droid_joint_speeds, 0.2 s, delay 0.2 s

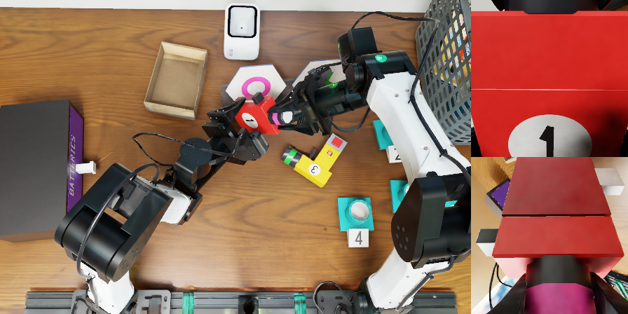R joints 7 108 90 -64 -54 43, 353 -63 198, -4 80 -59, -52 -52 -67, 37. L joints -32 109 33 70 8 43, 379 -9 138, 76 -64 -12, -53 -51 -68, 76. Camera 26 34 900, 33 -2 -94, 0 -100 2

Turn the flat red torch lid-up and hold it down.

[0.00, 0.02, 0.00, 0.00, 0.00, 0.00, 1.00, 0.00, -0.01, 0.01, 0.01, 0.00, 0.01, 0.00]
